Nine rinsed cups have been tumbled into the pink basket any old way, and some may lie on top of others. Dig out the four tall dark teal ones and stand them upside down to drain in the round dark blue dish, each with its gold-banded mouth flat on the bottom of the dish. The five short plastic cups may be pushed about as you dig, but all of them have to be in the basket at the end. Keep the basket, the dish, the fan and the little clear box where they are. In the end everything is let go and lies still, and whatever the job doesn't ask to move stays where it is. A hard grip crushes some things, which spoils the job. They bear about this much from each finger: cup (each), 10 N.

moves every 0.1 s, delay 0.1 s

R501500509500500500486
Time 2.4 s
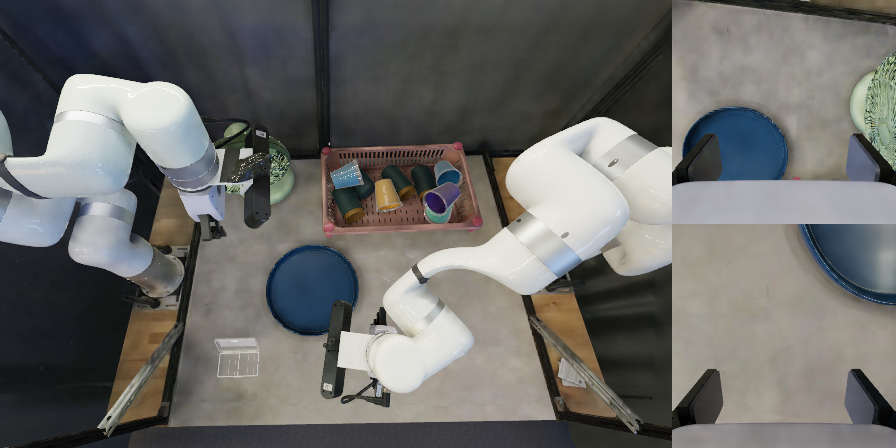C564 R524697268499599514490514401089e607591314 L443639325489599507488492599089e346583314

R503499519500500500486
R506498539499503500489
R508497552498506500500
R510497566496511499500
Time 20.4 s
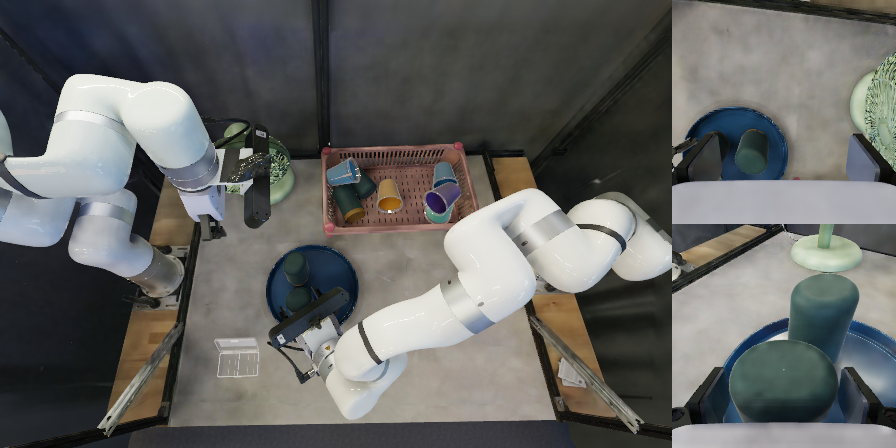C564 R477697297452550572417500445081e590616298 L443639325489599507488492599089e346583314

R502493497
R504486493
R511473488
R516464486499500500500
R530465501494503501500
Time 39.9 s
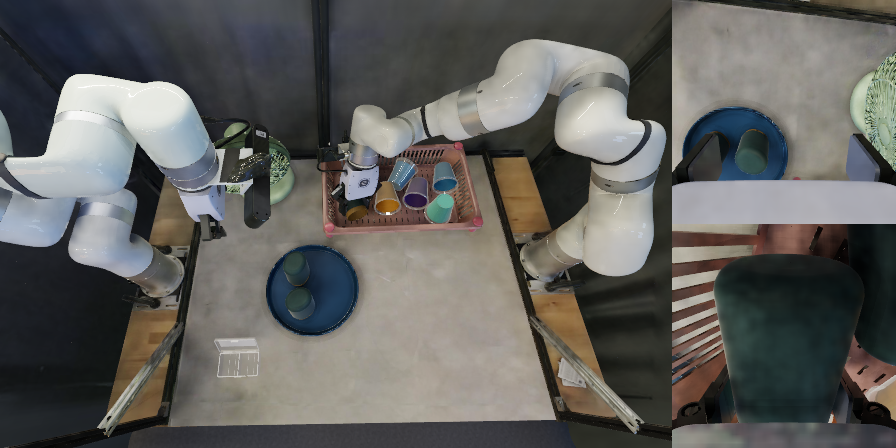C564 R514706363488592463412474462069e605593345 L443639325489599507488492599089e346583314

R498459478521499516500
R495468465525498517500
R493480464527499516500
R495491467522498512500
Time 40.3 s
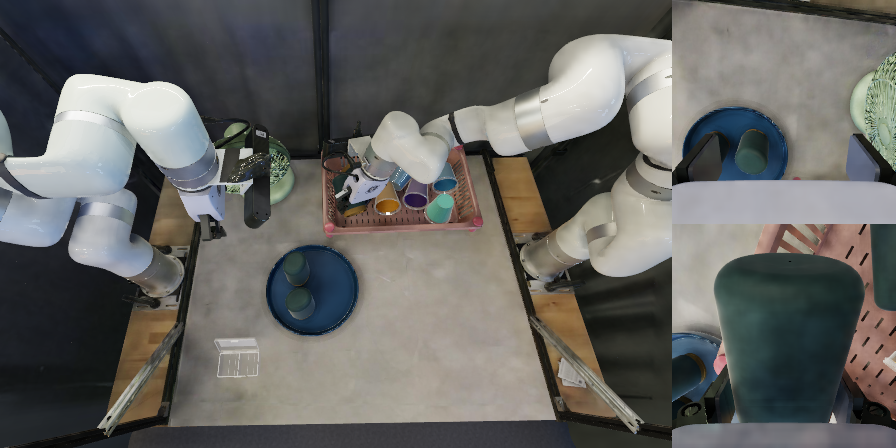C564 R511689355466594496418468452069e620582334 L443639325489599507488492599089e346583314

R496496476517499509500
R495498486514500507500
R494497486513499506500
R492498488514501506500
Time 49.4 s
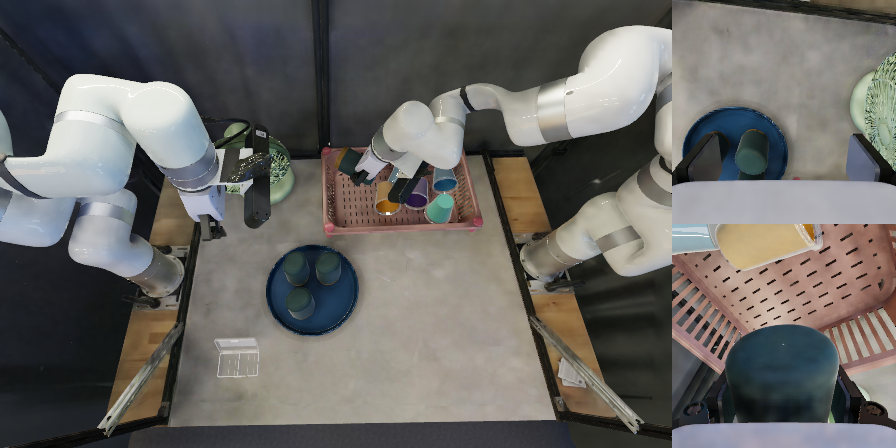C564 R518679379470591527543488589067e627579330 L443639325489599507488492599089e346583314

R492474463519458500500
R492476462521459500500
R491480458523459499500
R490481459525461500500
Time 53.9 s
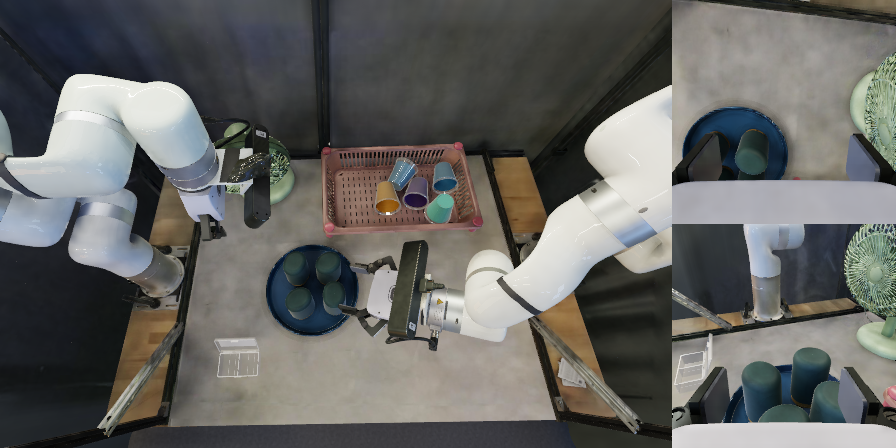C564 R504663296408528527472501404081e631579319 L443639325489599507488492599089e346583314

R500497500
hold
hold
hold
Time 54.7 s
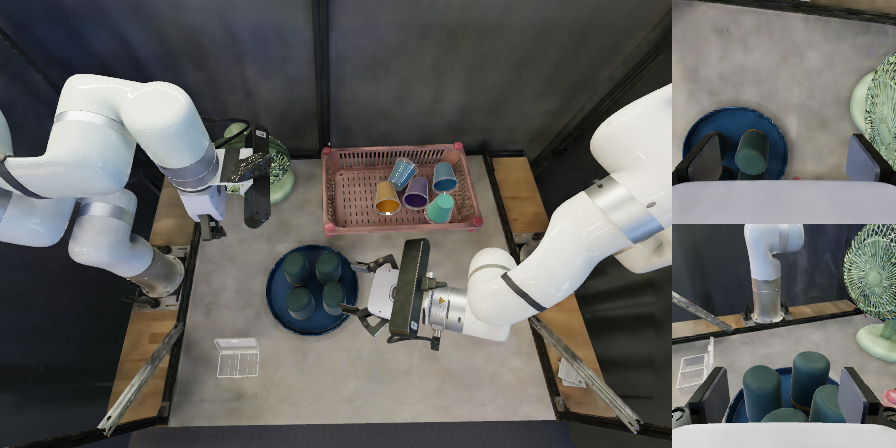C564 R505662296408528527472500404081e632578320 L443639325489599507488492599089e346583314

hold
hold
hold
hold
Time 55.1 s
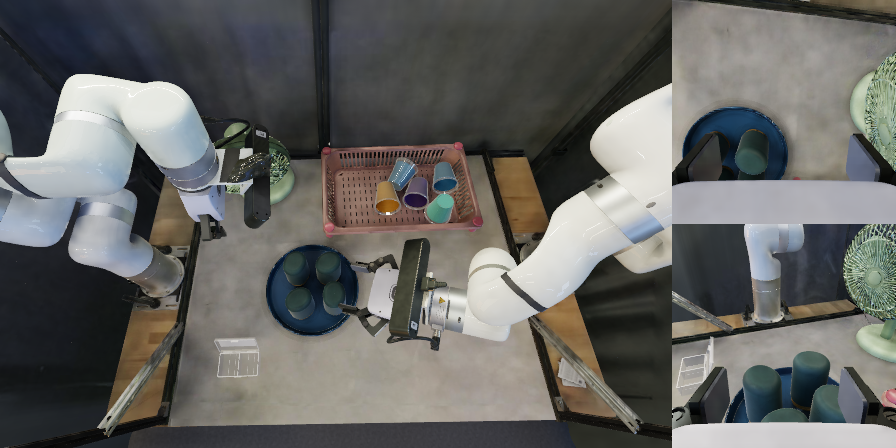C564 R505662296408528527472500404081e632578320 L443639325489599507488492599089e346583314

hold
hold
hold
hold
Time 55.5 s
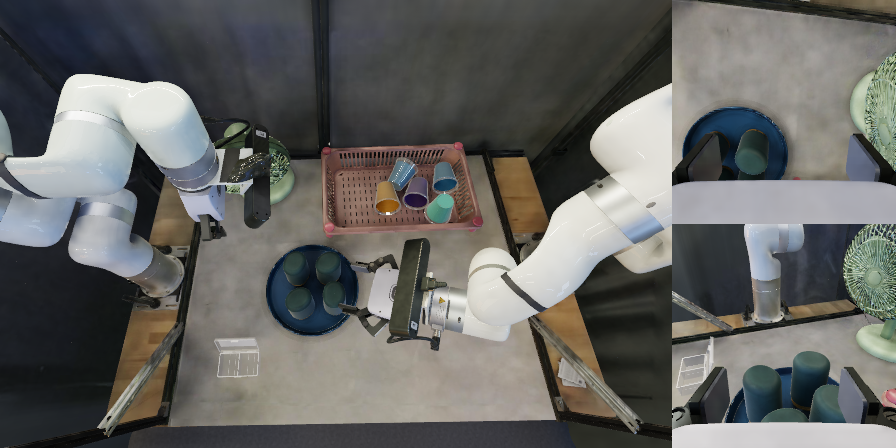C564 R505662296408528527472500404081e632578320 L443639325489599507488492599089e346583314

done
